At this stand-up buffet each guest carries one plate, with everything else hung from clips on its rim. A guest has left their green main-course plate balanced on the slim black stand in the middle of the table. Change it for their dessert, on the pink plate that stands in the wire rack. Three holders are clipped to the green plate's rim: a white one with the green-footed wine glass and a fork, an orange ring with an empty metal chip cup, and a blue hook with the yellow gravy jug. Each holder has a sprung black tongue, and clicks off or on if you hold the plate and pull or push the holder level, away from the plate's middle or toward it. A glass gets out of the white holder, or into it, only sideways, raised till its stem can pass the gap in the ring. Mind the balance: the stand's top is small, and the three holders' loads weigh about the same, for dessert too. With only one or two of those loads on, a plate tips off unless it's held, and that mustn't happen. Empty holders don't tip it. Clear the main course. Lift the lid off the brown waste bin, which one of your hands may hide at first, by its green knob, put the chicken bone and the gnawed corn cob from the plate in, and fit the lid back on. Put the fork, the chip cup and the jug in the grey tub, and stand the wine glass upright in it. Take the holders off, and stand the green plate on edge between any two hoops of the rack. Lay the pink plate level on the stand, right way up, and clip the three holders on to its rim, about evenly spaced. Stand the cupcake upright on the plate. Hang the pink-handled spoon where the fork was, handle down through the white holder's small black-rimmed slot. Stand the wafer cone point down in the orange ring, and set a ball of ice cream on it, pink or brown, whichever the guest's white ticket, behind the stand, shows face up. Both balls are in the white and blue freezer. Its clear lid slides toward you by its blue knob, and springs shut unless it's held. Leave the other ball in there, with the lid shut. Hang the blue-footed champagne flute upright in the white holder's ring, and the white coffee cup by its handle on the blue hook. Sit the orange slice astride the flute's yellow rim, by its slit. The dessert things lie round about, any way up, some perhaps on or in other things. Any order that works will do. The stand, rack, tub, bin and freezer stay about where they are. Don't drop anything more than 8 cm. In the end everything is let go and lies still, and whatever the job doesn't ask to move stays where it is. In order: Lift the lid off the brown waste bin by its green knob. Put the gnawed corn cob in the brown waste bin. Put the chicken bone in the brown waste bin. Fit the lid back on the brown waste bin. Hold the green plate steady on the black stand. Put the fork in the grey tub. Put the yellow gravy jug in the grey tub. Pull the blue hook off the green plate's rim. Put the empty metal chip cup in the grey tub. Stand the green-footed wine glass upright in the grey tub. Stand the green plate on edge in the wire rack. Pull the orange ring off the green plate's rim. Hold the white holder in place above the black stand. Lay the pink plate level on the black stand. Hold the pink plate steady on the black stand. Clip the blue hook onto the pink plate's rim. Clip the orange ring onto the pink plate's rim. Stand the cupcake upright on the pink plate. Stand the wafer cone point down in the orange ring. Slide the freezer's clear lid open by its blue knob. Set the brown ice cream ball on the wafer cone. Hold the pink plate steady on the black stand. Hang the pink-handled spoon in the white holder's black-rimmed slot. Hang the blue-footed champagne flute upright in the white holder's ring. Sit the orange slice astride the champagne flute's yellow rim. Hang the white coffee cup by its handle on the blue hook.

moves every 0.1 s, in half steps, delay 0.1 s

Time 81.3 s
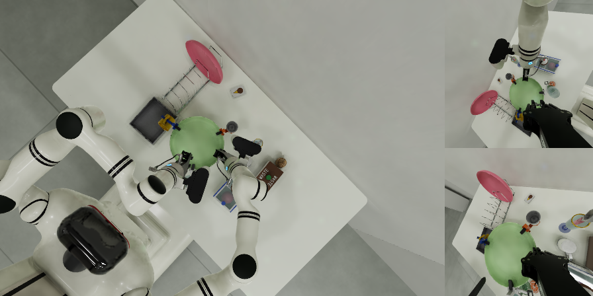C586 R505810265476590536588536468004e517714187 L477770257518595526469531410019e427683273

L451506552517520525490
L451506552518520527490
L451510550517518525490
L452518545517522525490
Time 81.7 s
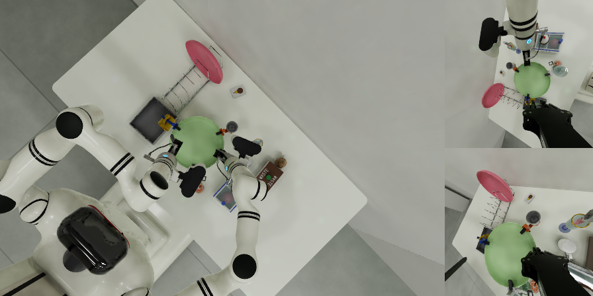C586 R505810265476590536588536468004e517714187 L468771268505593537450535421019e427684274

L452530540516524524490
L455540534514524525490
L458550526511524525490
L459558521513524524490
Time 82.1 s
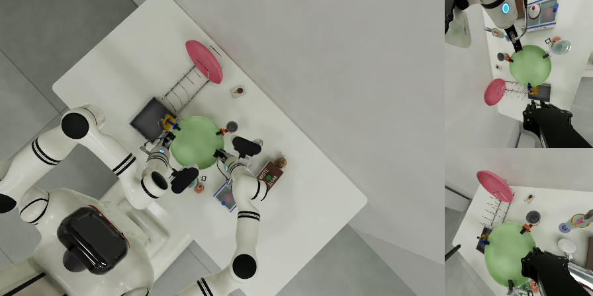C586 R505810265476590536588536468004e517714187 L459777277497588548432533435019e427687274

L473540510507516516490
L475544506504516516490
L472556511507522518490
L472550506506518517490
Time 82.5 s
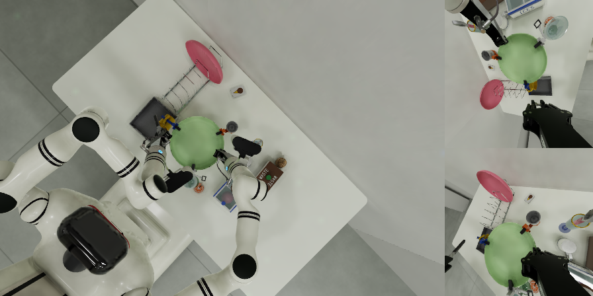C586 R505810265476590536588536468004e517714187 L453786280493584554420527447019e429694273

L475548506506518514490
L472556511507522518490
L472548506506516517490
L475548506506516514490
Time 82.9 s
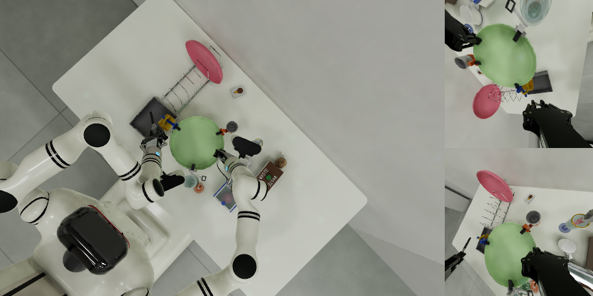C586 R505810265476590536588536468004e517714187 L446797283490579560410519461019e431703271

L470558510507522518490
L472548506506518517490
L475548506506518517490
L472558511507522518490
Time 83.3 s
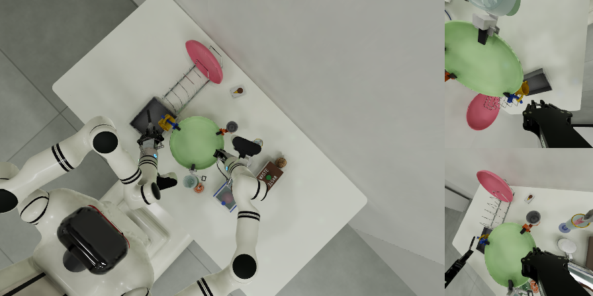C586 R505810265476590536588536468004e517714187 L442805285490575565404511473019e432710268

L475548506504516516490
L483546500503510511490
L489552503503508508490
L489558497500506506490
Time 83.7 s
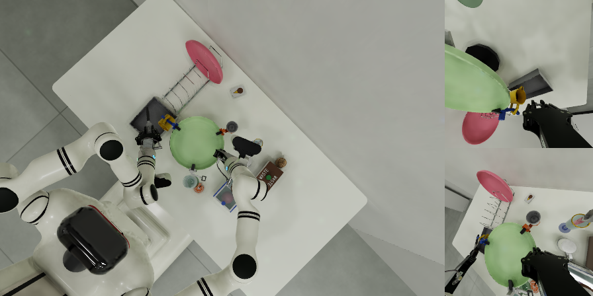C586 R505810265476590536588536468004e517714187 L438816287490572569401502484019e431719264

L496556496
L497544494
L497534494
L497520497
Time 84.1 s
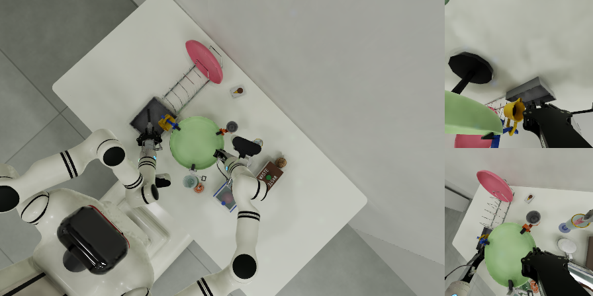C586 R505810265476590536588536468004e517714187 L437825287490571569401501484019e430725261

L497512497
L499508496500500500514
L500506497500500500512
L500504497499500501509
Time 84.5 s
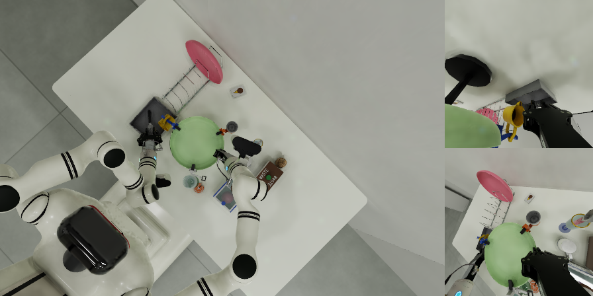C586 R505810265476590536588536468004e517714187 L437826287490571569401501484025e429727261

hold
L497502497
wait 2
L500490489
L503478477
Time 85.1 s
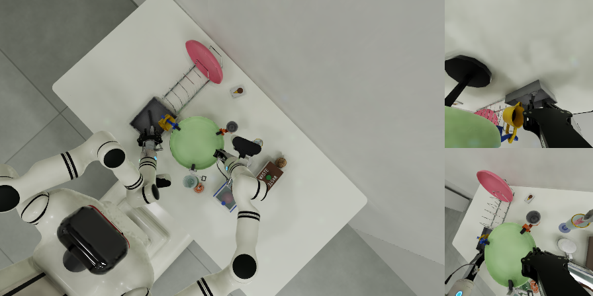C586 R505810265476590536588536468004e517714187 L437826286489572569401501484030e430727260

L506470475
L506468475
L504480487
L503494497
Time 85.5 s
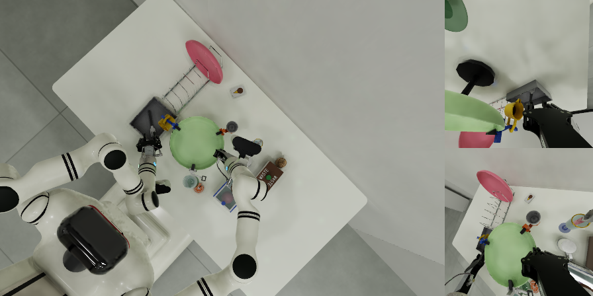C586 R505810265476590536588536468004e517714187 L438821281490572569401501484030e431724260

hold
hold
L503482508496502493492
L504466516490504487492
L509440528482504482494
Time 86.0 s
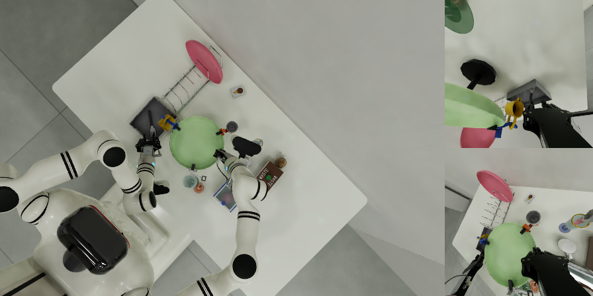C586 R505810265476590536588536468004e517714187 L438818282494575566401504486023e429719266

L510422535475504475500
L511422540477506472500
L510432538480506472500
L509454528484510470500
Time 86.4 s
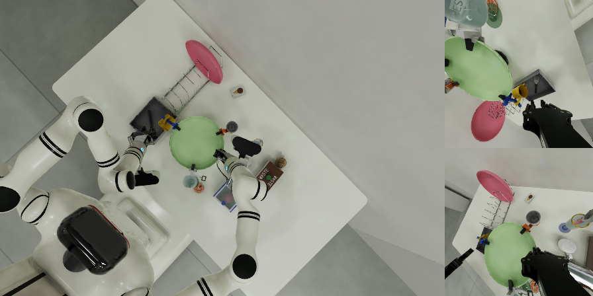C586 R505810265476590536588536468004e517714187 L439805287509584554402518488022e421705282

L507468527490512470500
L501496513499518473500
L501512510506520472500
L499530499508524475500
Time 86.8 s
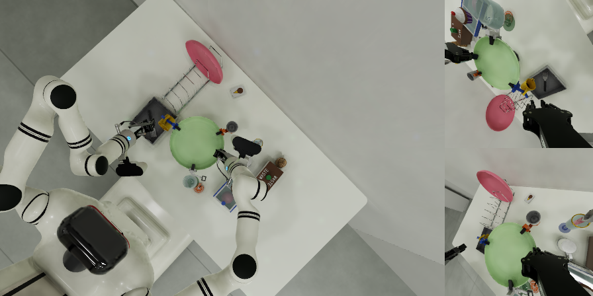C586 R505810265476590536588536468004e517714187 L442801292533582548408538498022e406702293

L500538494510524473500
L501542490510524473500
L500542492511524472500
L500542492511524472500
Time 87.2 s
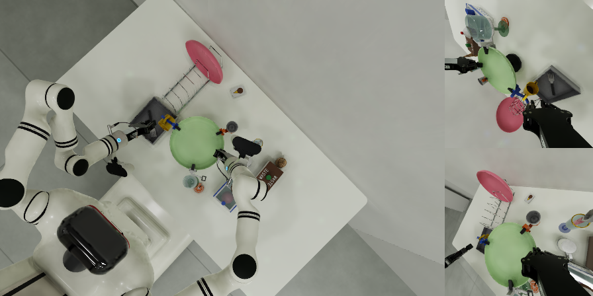C586 R505810265476590536588536468004e517714187 L442808292556569546418556516022e396717295

L499540490510522476500
L499526490507514484500
L500520492507512487500
L503518494506512486500
